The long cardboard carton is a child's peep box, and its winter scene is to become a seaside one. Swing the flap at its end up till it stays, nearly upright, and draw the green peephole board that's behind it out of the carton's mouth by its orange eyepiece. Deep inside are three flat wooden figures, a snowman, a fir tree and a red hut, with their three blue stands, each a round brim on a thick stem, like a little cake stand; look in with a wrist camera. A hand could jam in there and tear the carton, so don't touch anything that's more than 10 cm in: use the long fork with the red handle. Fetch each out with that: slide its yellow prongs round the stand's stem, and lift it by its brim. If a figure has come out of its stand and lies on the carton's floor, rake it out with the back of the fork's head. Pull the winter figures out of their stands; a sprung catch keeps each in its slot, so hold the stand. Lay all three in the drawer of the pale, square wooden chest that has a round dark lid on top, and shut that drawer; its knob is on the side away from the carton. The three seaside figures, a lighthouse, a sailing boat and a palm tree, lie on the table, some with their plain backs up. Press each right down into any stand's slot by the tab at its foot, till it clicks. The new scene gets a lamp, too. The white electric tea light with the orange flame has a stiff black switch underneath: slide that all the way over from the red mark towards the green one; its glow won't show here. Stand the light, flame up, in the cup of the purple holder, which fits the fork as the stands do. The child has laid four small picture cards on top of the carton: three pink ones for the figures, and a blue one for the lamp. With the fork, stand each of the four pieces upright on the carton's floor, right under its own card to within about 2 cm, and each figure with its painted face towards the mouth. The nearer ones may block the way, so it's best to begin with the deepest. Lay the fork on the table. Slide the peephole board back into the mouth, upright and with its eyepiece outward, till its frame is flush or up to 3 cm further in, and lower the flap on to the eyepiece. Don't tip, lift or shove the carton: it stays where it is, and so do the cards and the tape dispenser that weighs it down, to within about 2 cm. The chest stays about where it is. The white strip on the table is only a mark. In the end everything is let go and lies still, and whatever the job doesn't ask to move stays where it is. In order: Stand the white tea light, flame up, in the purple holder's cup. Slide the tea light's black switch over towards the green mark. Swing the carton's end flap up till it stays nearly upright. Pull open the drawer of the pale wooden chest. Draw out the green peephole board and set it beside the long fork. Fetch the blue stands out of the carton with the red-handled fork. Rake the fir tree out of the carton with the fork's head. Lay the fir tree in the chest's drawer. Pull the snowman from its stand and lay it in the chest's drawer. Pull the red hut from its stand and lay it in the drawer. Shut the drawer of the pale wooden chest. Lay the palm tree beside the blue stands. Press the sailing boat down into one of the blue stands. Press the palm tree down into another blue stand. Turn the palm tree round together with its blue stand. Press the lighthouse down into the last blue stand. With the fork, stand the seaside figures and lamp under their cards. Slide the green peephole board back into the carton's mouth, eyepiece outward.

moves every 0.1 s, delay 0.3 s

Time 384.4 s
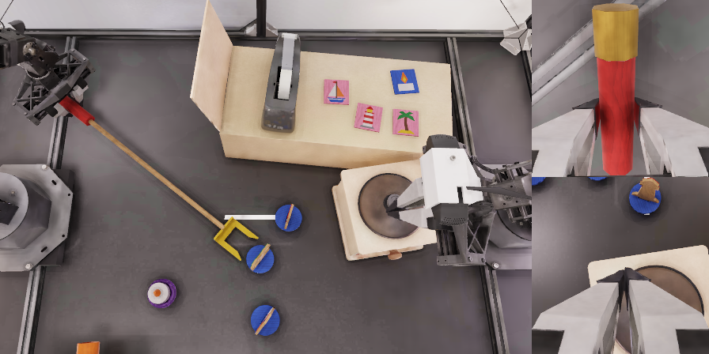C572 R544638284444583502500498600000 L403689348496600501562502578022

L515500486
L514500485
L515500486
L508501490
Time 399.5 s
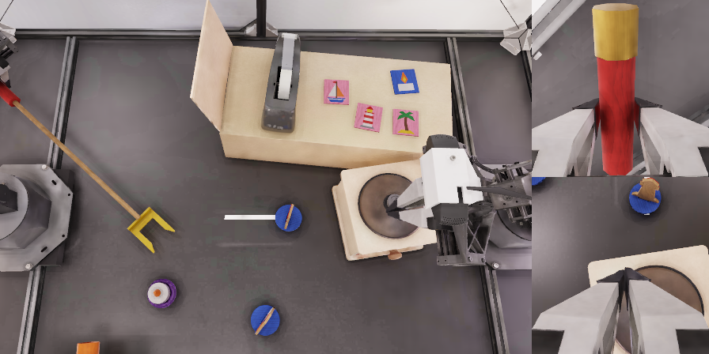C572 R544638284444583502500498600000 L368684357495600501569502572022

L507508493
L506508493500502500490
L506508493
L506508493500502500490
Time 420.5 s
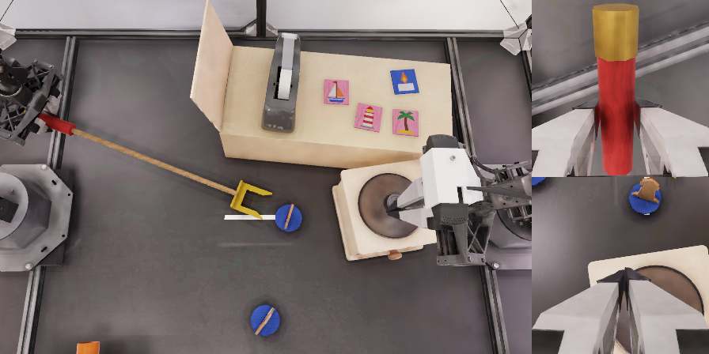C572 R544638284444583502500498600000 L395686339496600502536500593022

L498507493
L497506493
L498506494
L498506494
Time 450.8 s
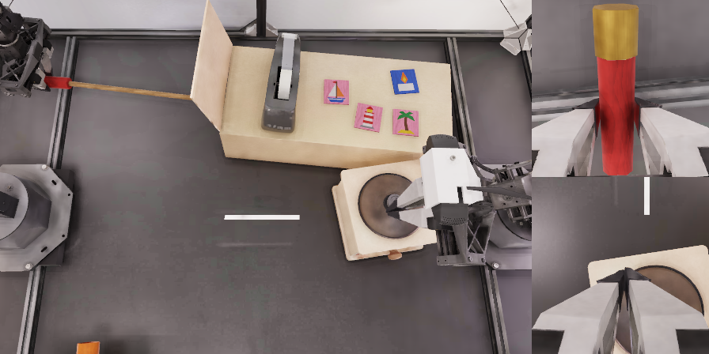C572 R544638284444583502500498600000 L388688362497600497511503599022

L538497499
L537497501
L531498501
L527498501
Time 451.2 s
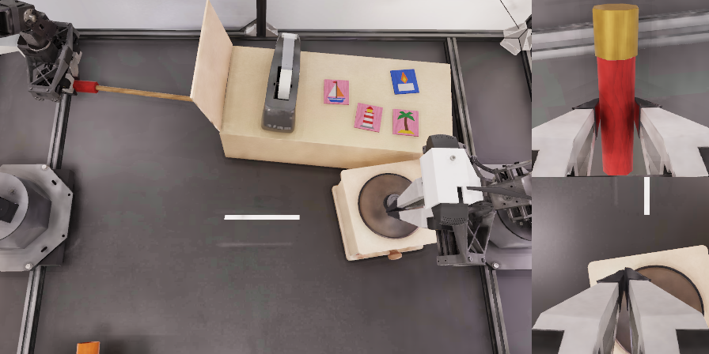C572 R544638284444583502500498600000 L404688359497600497511503599022

L524499502
L523500501
L524499501
L523499501
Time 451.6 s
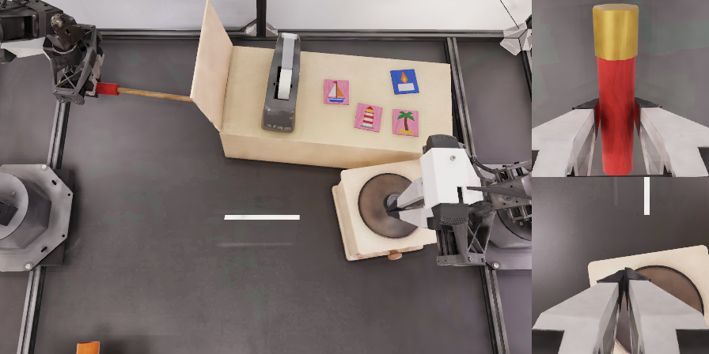C572 R544638284444583502500498600000 L414688358496600498512503599022

L517499502
L515498503
L514498503
L513498502
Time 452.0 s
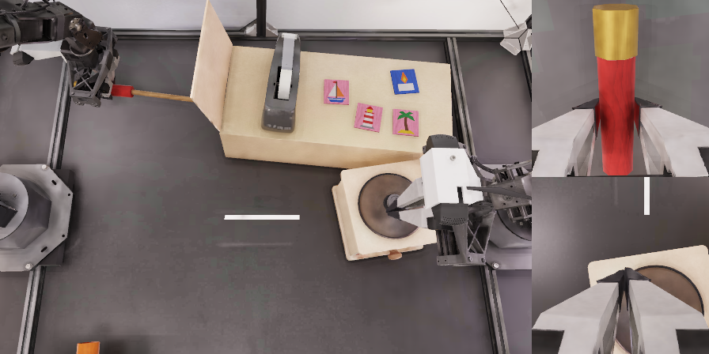C572 R544638284444583502500498600000 L421689357496600498512503599022

L513499502
L509498503
L509498503
L510498502501499500490
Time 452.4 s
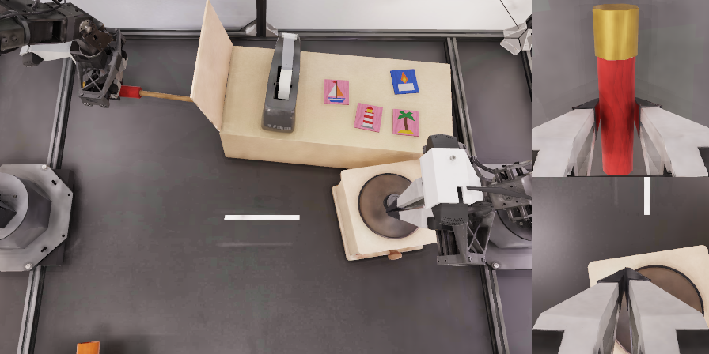C572 R544638284444583502500498600000 L425689357496600498512503599022

L510498502
L507498503501500501490
L504498504501501502490
L502499503
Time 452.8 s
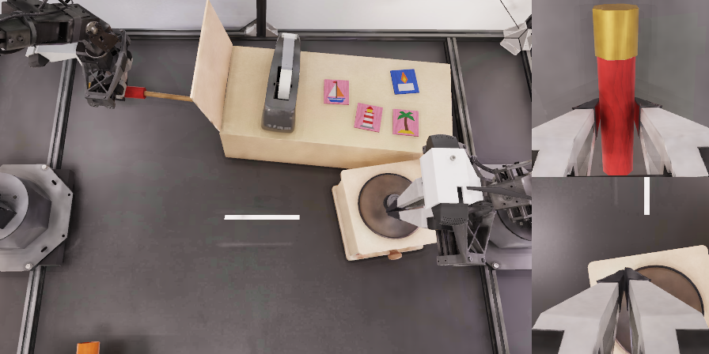C572 R544638284444583502500498600000 L427689357496600498511503599022

L502499503501500502490
L502498503
L503498503
L502498503
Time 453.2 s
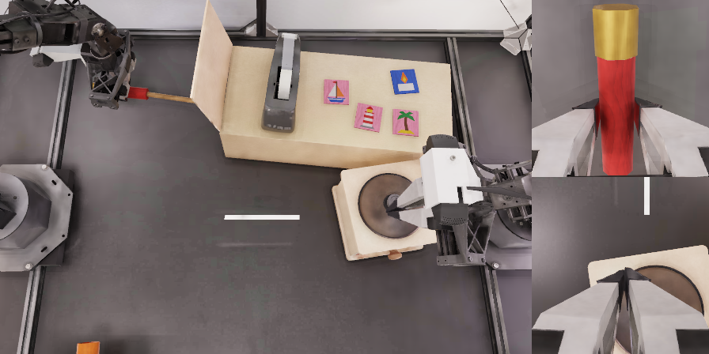C572 R544638284444583502500498600000 L428689357493600498512503599022

L502497503
L502498503
L502498504
L502498503
L502498503
L502498503
L502498502
L502497503
L502497503
L502498503
L502497503
L502498503
L502498503
L501498503
L502498503
L502498503
L502498503
L502498502
L502498502
L502498502
L501498502
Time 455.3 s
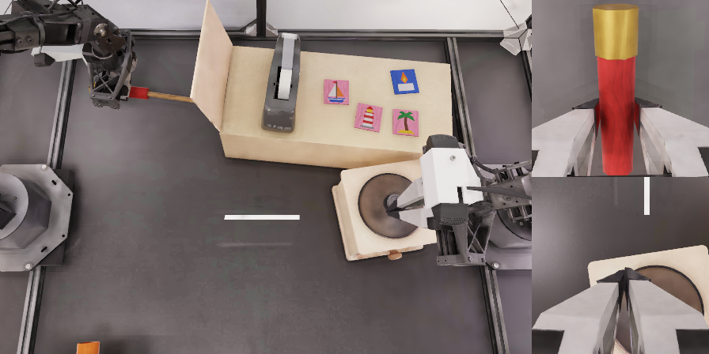C572 R544638284444583502500498600000 L428689357492600498511502599022

L501498501
L493498503
L486498504
L478497504
L474496504
L473497504
L474497503
L469496504
L465495503
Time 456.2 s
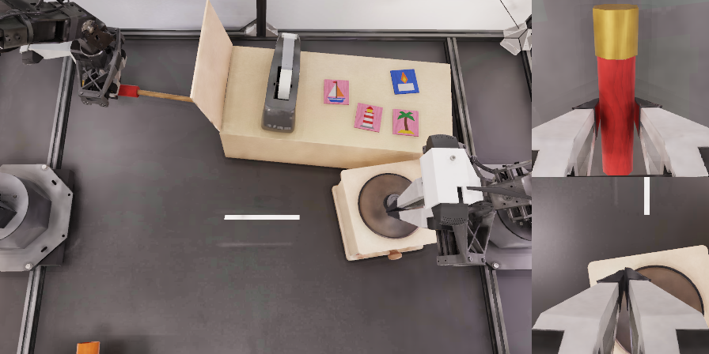C572 R544638284444583502500498600000 L422689358492600498512503599022

L460494504
L457495504
L470496503
L470496503
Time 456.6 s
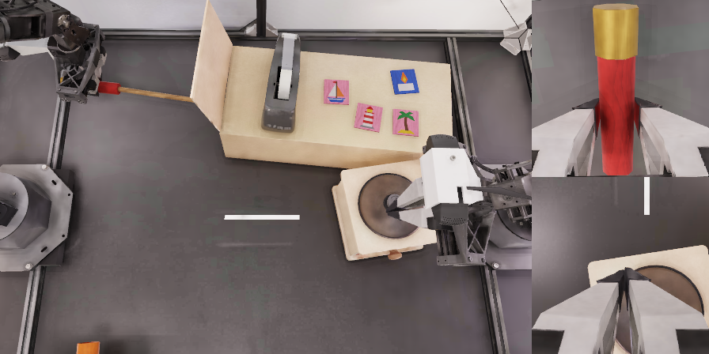C572 R544638284444583502500498600000 L411688359493600498512503599022

L466495502
L469496502
L466496502
L464496502
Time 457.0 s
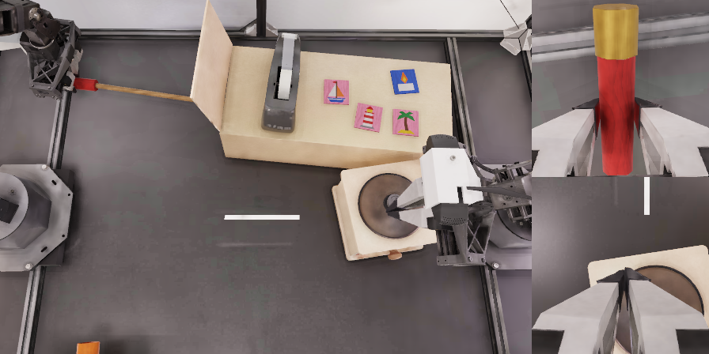C572 R544638284444583502500498600000 L402687361493600498512503599022

L469496502
L467497502
L464497502
L469497503
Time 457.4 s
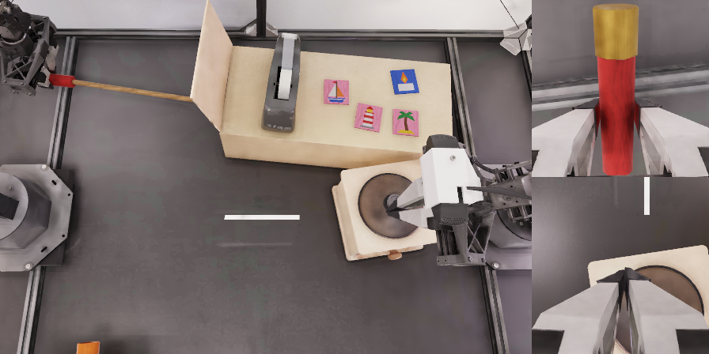C572 R544638284444583502500498600000 L389686362493600498512502599022

L467498503
L464497505
L469497506
L470497506502503500490
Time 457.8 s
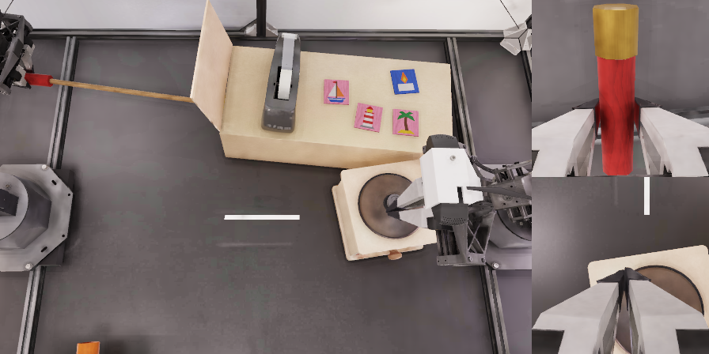C572 R544638284444583502500498600000 L379686362493600497512503599022

L470498506501510500490
L481498503501515500490
L494497501501518499490
L509497499501521499490
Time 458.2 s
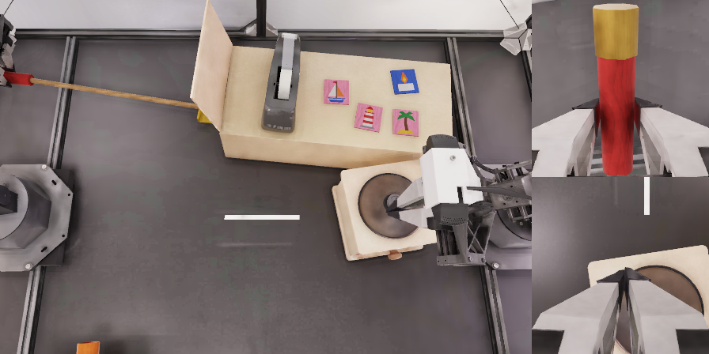C572 R544638284444583502500498600000 L369686363493600498516503599022

L516497496501522499490
L522498493501523499490
L524500492501523499490
L527501491501523499490
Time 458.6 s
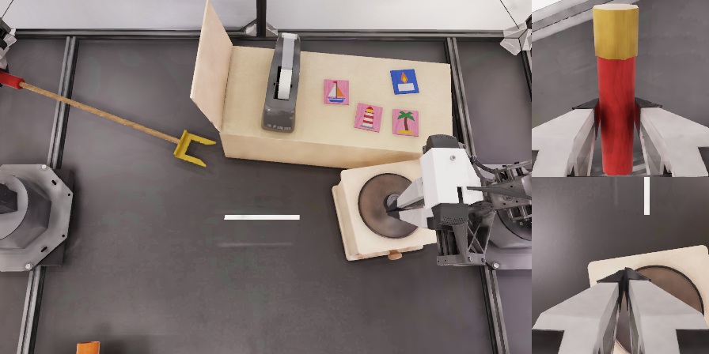C572 R544638284444583502500498600000 L367685363494600499538503592022

L529502490500523499490
L532503490500523499490
L534504490500523499490
L536505491500523499490
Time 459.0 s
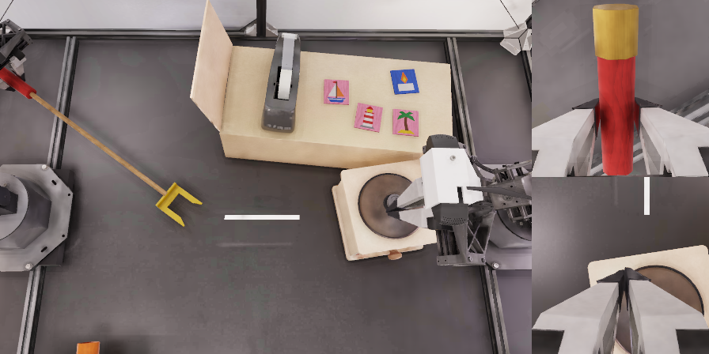C572 R544638284444583502500498600000 L375686360495600500562503578022

L537505492501523499490
L539506492500523499490
L540505494500524499490
L542506494500524499490
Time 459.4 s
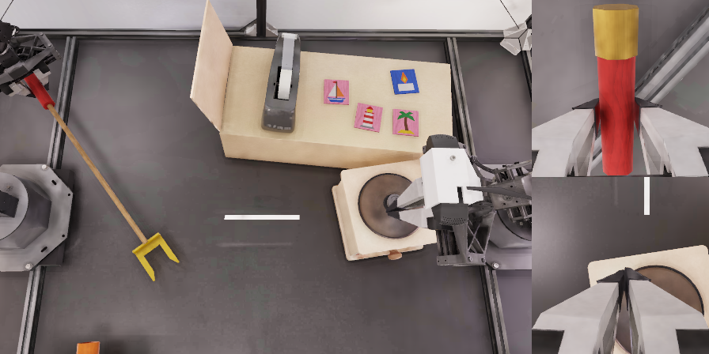C572 R544638284444583502500498600000 L385687357496600500580503560022

L542507495499523499490
L528504498500515500490
L529502502500515500490
L534501505500517499490
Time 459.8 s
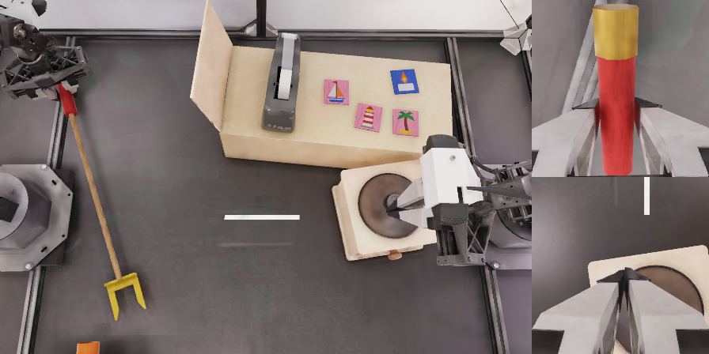C572 R544638284444583502500498600000 L400689355497600501595502532022

L529500505500515499490
L531499505501516499490
L532498507501516499490
L530497506501514499490
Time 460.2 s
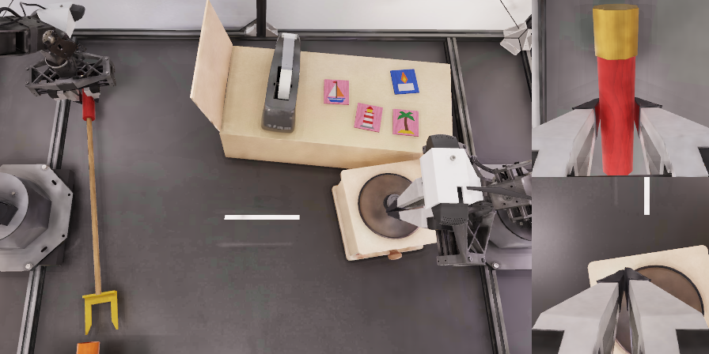C572 R544638284444583502500498600000 L411690354498600501599502512022

L524502509500512499490
L519506512499509500490
L516507512499508500490
L511508511500505499490
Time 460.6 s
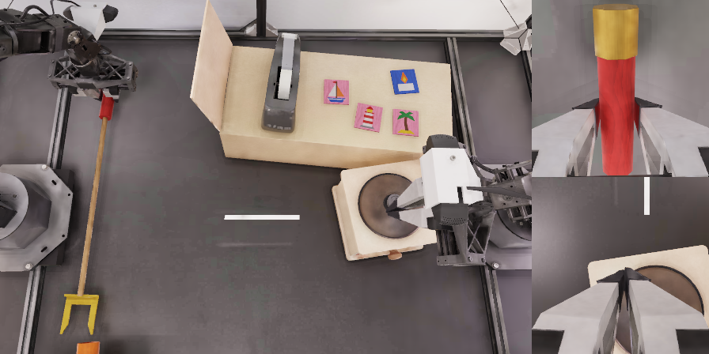C572 R544638284444583502500498600000 L420691355498600501600502495022

L506508509
L503507509
L502505510
L501503508
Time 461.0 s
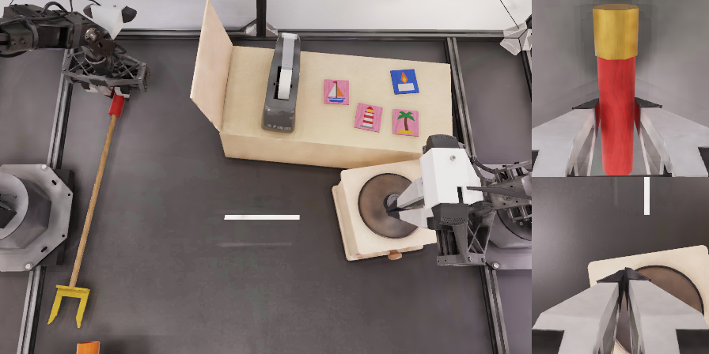C572 R544638284444583502500498600000 L424693358497600499599503487022

L501503508
L501504507
L501505507
L500503507
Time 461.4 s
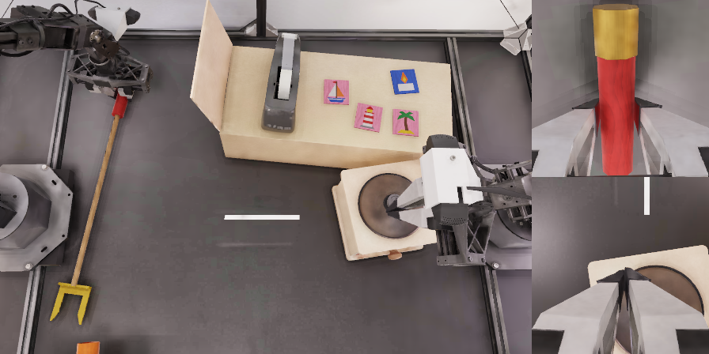C572 R544638284444583502500498600000 L425696359497600499599503486022

L500500506
L500499505
L500499505
L500500504
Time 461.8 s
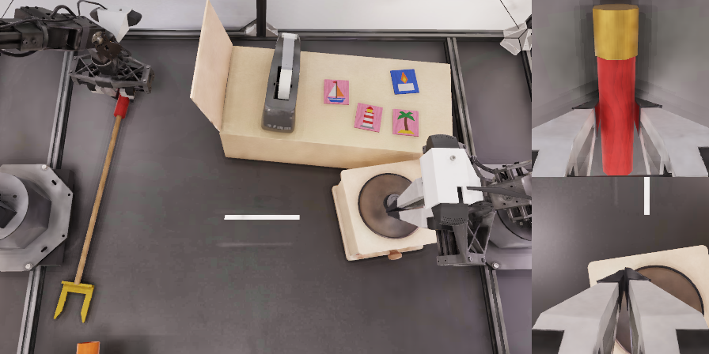C572 R544638284444583502500498600000 L425698359498600499599502486022

L500500504
L500500504
L500499504
L500499504
L499499503
L499499503
L500499503
L500499503
L500499503
L500499503
L500499503
L500499504
L500499503
hold
L500499502
hold
L500499502
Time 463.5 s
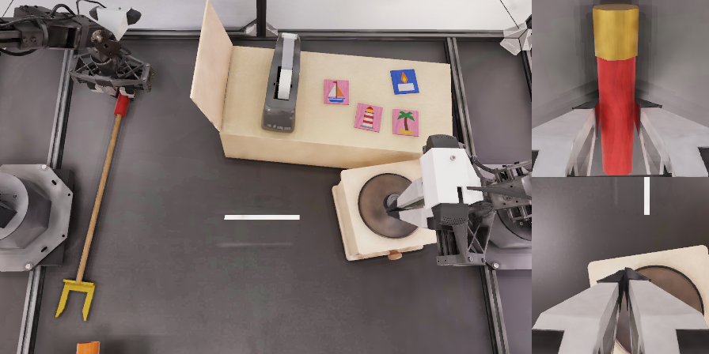C572 R544638284444583502500498600000 L425698360498600499599502487022

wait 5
L500499500500500500523
L500499500500500500523
L500500500500500500519
hold
hold
hold
hold
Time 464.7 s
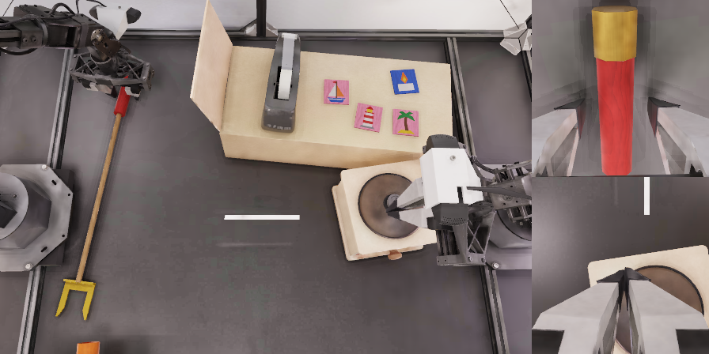C572 R544638284444583502500498600000 L425698361498600500599502487043

L499485492
L499469485
L513463480506497495517
L527467474511494491517
L542481475515492484510
L549493478517491480500
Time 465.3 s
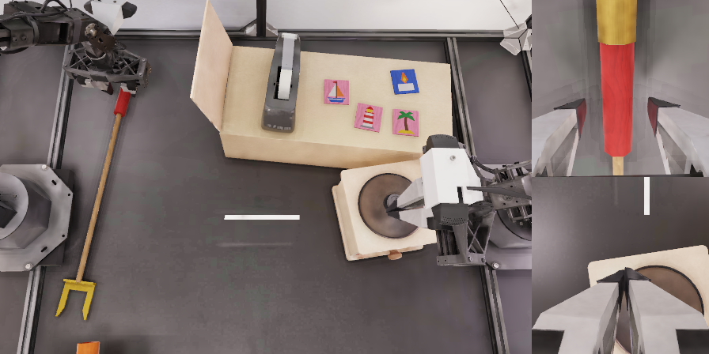C572 R544638284444583502500498600000 L425691359499600501599501488047

L549504480515490476500
L549506480513491473500
L547506481509493471500
L544506480507494470500
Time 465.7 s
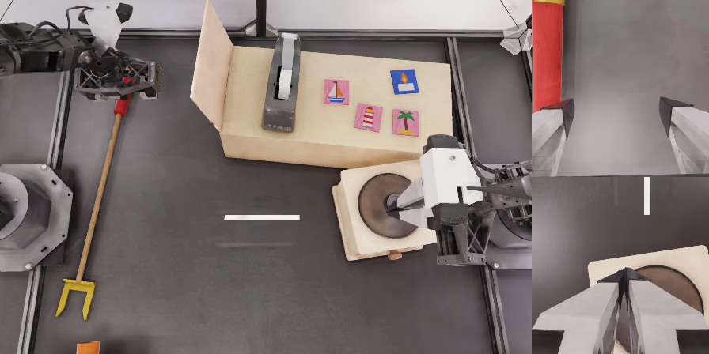C572 R544638284444583502500498600000 L439685353518596521598482499060

L540506480503495469500
L539504480501496467500
L537502479499501468500
L535500481498503468500
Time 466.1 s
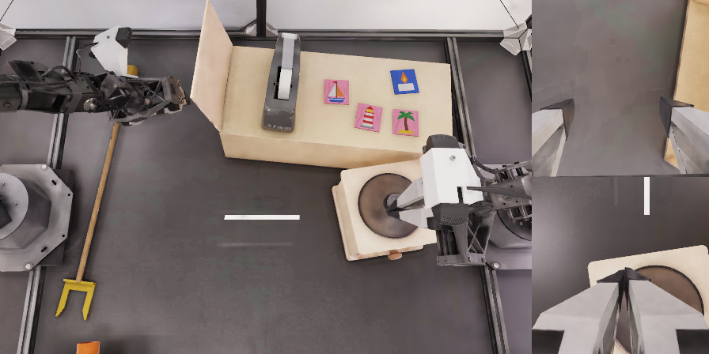C572 R544638284444583502500498600000 L455685349544583534588452504060

L532502483494506469500
L531504485492509469500
L517506489494507481500
L506503495497503491500
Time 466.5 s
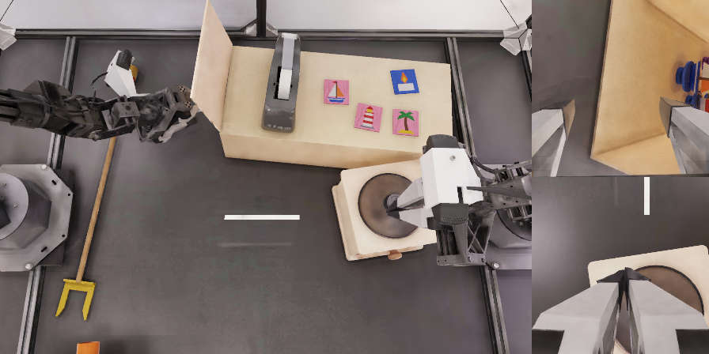C572 R544638284444583502500498600000 L471685344575555536556418508060

L502502497
L500502498
L499502499
L499502498
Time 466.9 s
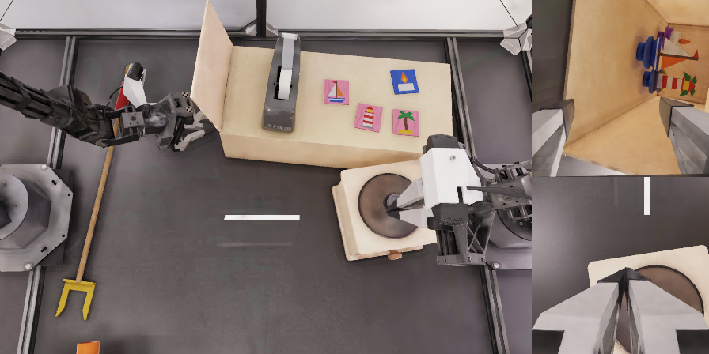C572 R544638284444583502500498600000 L478685341588539528538408510060

L499502498
L499503498
L499502498
L499503498
L499502498
L499503498
L498503498
L499502498
L499502498
L499502498
L498502499
L499502498
L499502498
L499502498
L499502498
L499502498
L499502498
L499502498
L499502499
L489497482507510500496
L478491467515520498500
L473489455519527497500
L475487451520529496500
L479489447519530495500
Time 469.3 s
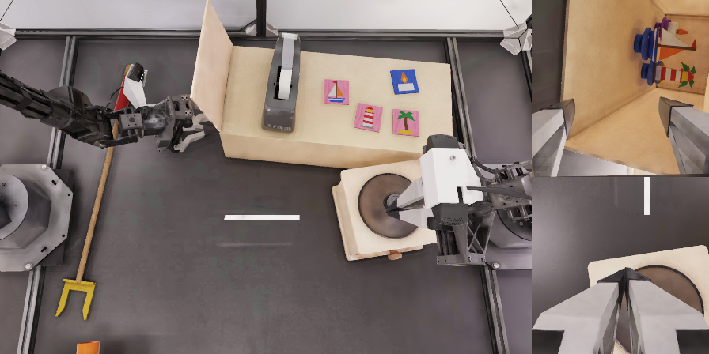C572 R544638284444583502500498600000 L477685338590537523538407503058

L481490445519531494500
L482492446518530493500
L482493446518530493500
L481494447517530492500
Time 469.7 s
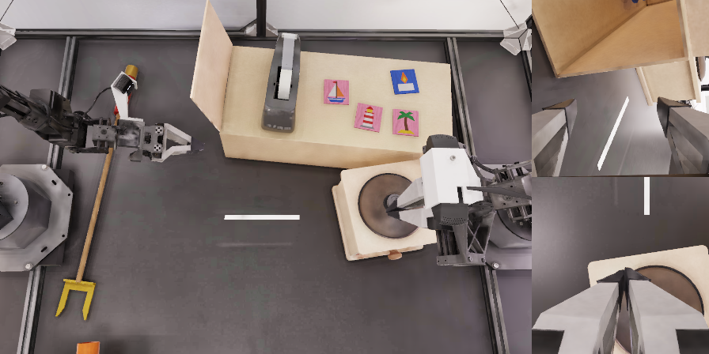C572 R544638284444583502500498600000 L469680322596529498527409468057

L480495448516530491500
L478496450516530490500
L476497452515530489500
L474499452515530489500
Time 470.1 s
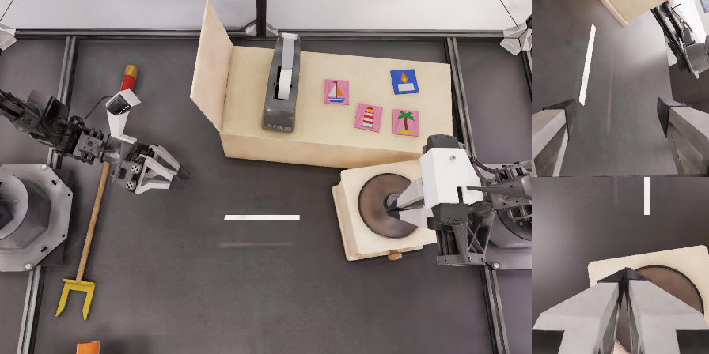C572 R544638284444583502500498600000 L464677305592523469501419442057

L473499452515530489500
L471500453514530488500
L469500454514531487500
L468500456514531486500
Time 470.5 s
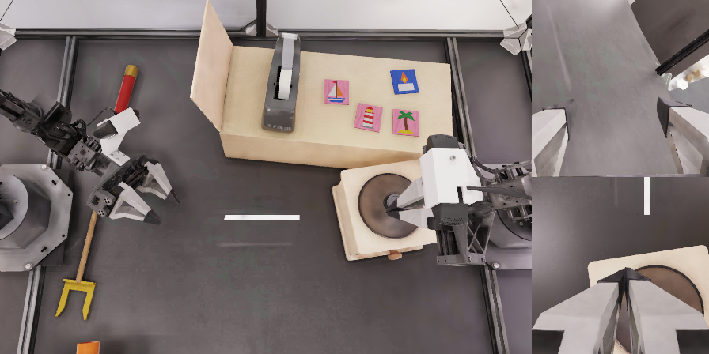C572 R544638284444583502500498600000 L457676290579520443467435432057

L467500457514531486500
L466501459513531485500
L466502462513530485500
L466504464513530485500
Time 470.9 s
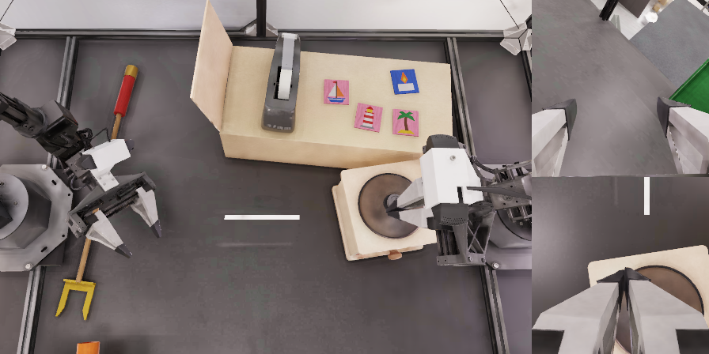C572 R544638284444583502500498600000 L448676275557521421434455440057

L465504464513530485500
L466506464513530485500
L465507464512530485500
L474512458509522489500
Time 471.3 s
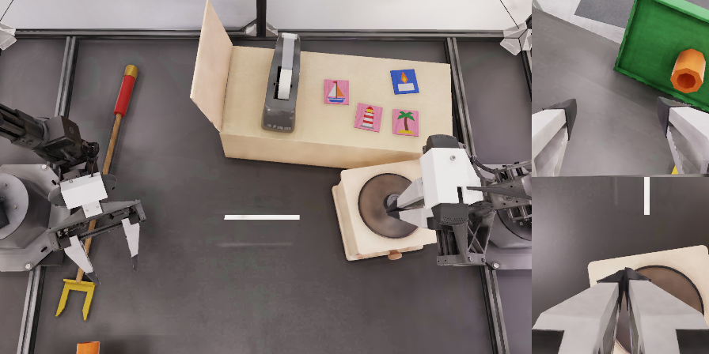C572 R544638284444583502500498600000 L437677262530527408409479464057

L483516452506514494500
L490512466502506498500
L492507484
L496503497
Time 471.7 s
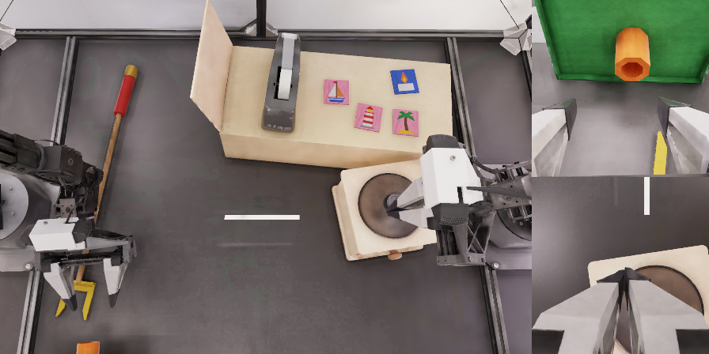C572 R544638284444583502500498600000 L428679249507536407400501493057

L494503499500499503500
L494502499
L494502499
L493502499500500503500
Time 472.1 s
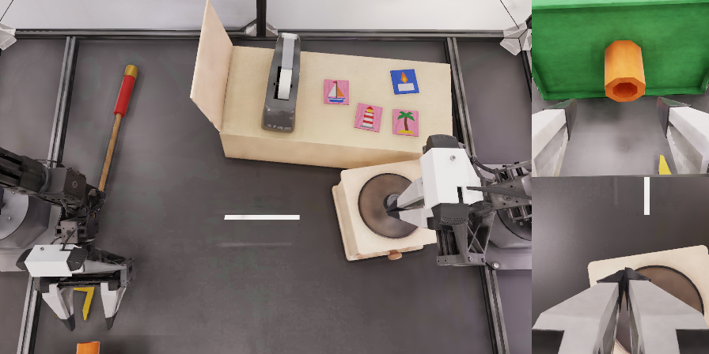C572 R544638284444583502500498600000 L427681243504537407400504497057

L493503499500500503500
L493503499500500503500
L493502499500500503500
L493502499500500503500
L493502499500500503500
L493502499
L493502498
L493502499
L493502499
L493502499
L493502499
L493502499500500503500
L493502499500500503500
L493502499500500503500
L493502499
L493502499
L493502499
L493501499
L492504490
L492505483
L492506480
L493504486
L495505490
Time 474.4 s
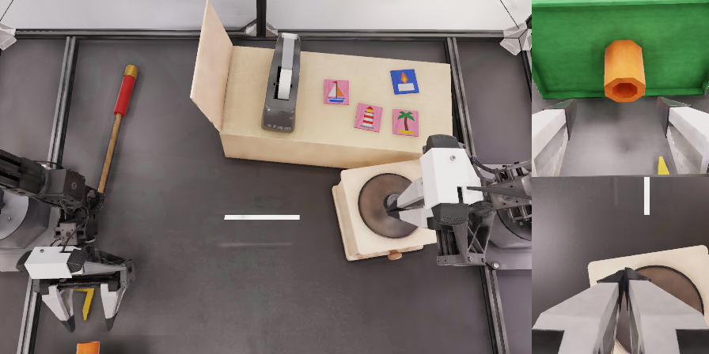C572 R544638284444583502500498600000 L427681243505538407400503496057

L497505491
L495505490
L496504494
L496504495
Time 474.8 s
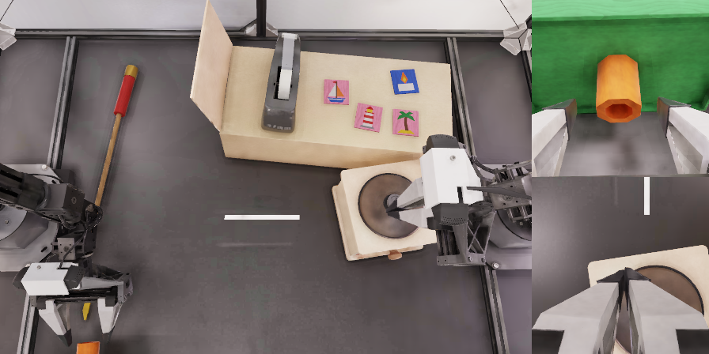C572 R544638284444583502500498600000 L426683237504537407400502497057

L497504494
L497505492
L497505492
L498503495
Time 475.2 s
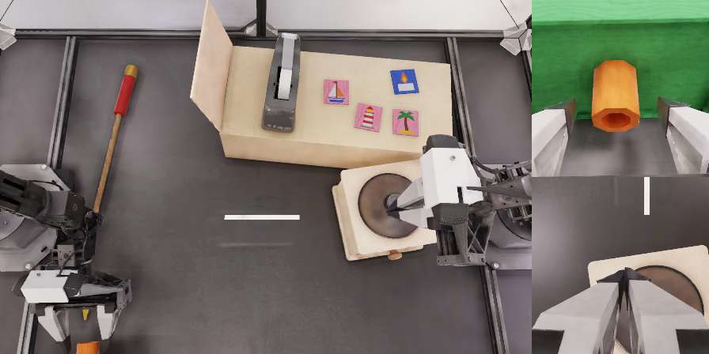C572 R544638284444583502500498600000 L425684234504537407400502496057

L499502497
L500501499500500500460
L500501499500500500460
L500501499500501500469
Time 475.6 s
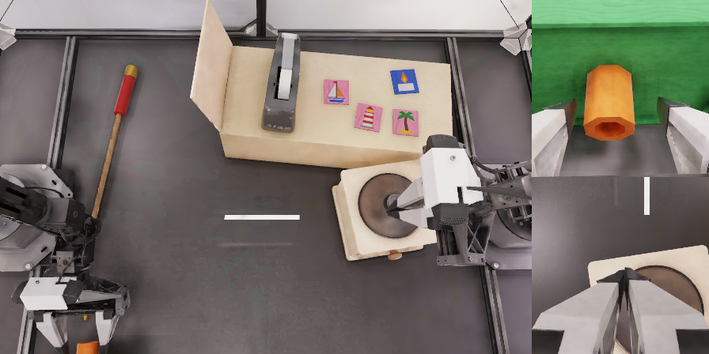C572 R544638284444583502500498600000 L425685232503538407400501497057

L499501499500501500481
L499501499500500500481
L499501499500500500481
L499502499
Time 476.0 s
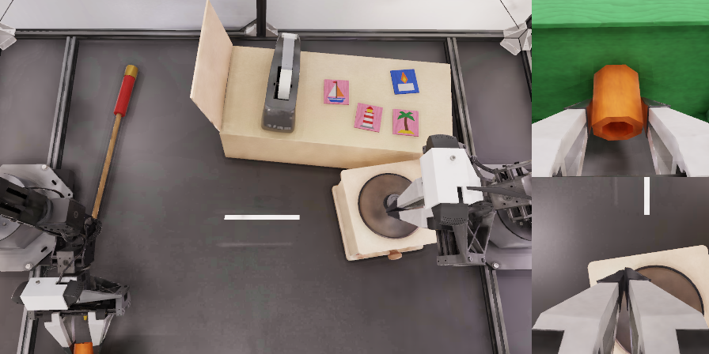C572 R544638284444583502500498600000 L425685232503538407400501497032

L498501500
L499501500
hold
hold
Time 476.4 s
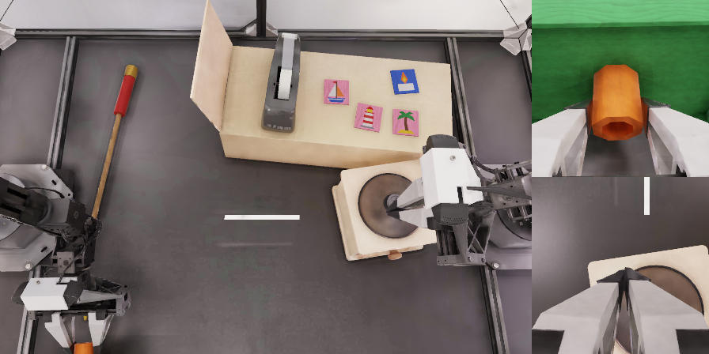C572 R544638284444583502500498600000 L425685232503537407400501497032

L498501500
L498501500
L498501500
hold
hold
hold
L498501500
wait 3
L503487504500499500490
L507472508499497500490
L516471519497491500490
L523479528497487500490
L525485532497485500490
L524488534497484500490
L522491536498484501490
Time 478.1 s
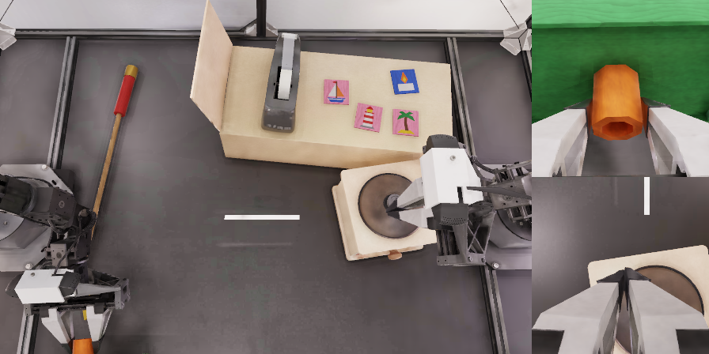C572 R544638284444583502500498600000 L428678236508536407400501492032

L521493537498484502490
L519495538498485502490
L518496539498485502490
L517497539498484501490
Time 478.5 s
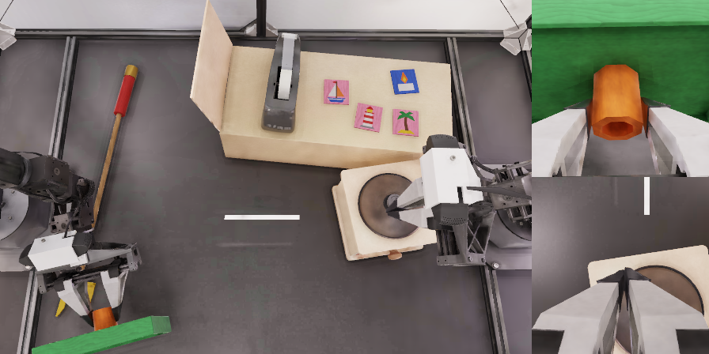C572 R544638284444583502500498600000 L435675246523535409403502476032

L515498540498484501490
L514499542498484501490
L513500541498484502490
L513499542499484501490
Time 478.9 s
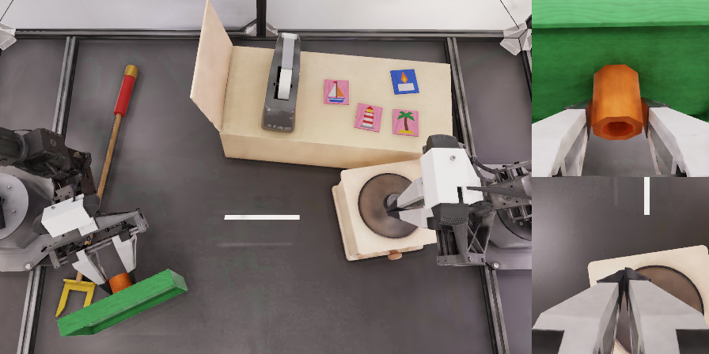C572 R544638284444583502500498600000 L442674259538534414409500459032

L512499544499484500490
L511499545499484500490
L509499545498483499490
L508499546498483499490
